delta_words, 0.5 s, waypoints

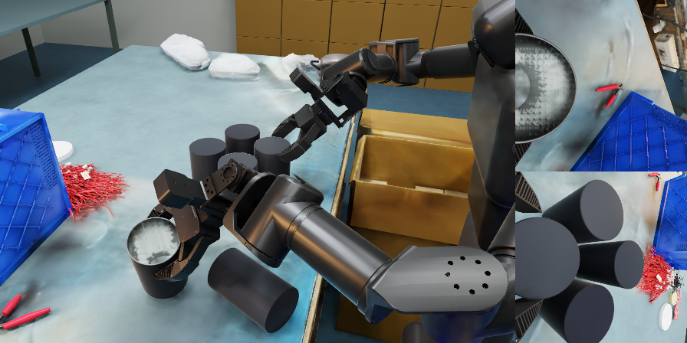R 35 531 940, -75 66 -8, -11 -1 99, 94. L -196 539 578, -75 66 -2, -33 -35 87, 89. Camera 663, 0 53 85, 100 1 0

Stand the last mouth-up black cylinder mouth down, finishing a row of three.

R left 8 up 43 near 50 tipnear 13 cw 3 tipright 6 L right 57 up 23 away 44 tipaway 28 ccw 11 tipright 4 close 13
